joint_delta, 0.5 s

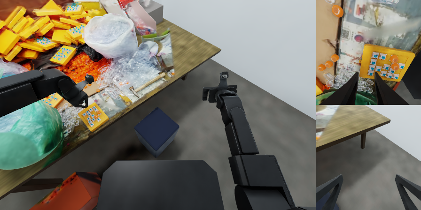R joints -6 9 1 -85 -1 0 35, 608 -271 71, 83 -9 -55, -1 -99 14, 99. L joints 46 -55 -74 79 66 -9 -65, 518 361 65, 0 -2 -100, -57 -82 2, 30. Torso joints 200. Base. Camera 221 27 584, 49 -2 -87, -1 -100 2

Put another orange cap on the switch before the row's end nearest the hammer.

L556531474324446269556501 B500500500
